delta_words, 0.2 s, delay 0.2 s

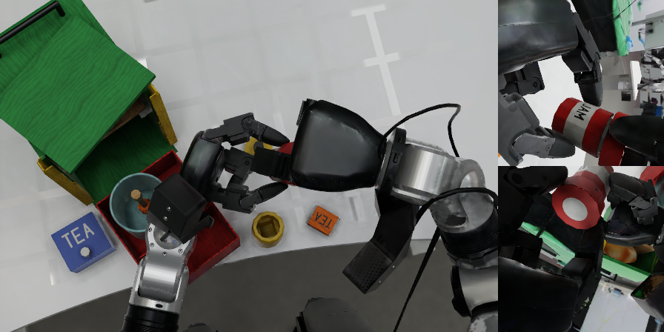R 53 715 174, -23 95 20, -97 -24 -1, 49, tips -10 57 131, -9 116 129, -47 46 60. L 36 755 186, 100 -3 -2, -2 19 -98, 40, tips 0 -60 129, 0 -109 136, -43 -44 60. Camera 951, 0 97 24, 100 0 0

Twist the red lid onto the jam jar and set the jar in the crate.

R away 1 tipnear 5 cw 23 tipleft 4 close 46i500500500m500500500 L right 2 up 2 tipaway 0 close 40t500500500i500500500
